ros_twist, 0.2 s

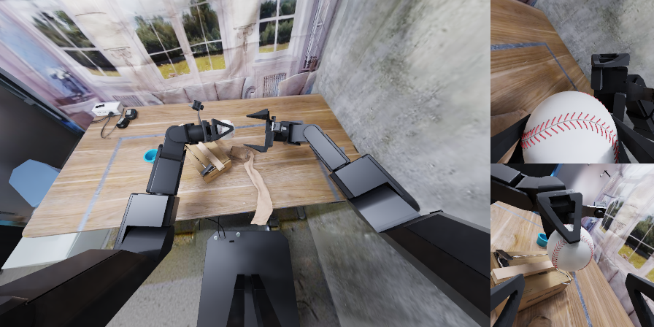R 571 12 220, 12 99 0, 83 -10 54, 99. L 580 89 213, 37 -90 -22, -52 -40 75, 72. Base. Camera 218 24 589, 50 0 -86, 0 -100 0

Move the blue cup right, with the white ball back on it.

right_twist: {linear: {x: 0.006, y: 0.002, z: -0.001}, angular: {x: -0.02, y: 0.00, z: 0.00}}
right_gripper: {position: 0.099}
left_twist: {linear: {x: 0.005, y: -0.002, z: 0.012}, angular: {x: 0.00, y: -0.02, z: 0.00}}
left_gripper: {position: 0.050}
cmd_vel: {linear: {x: 0.000, y: 0.000}, angular: {z: 0.00}}
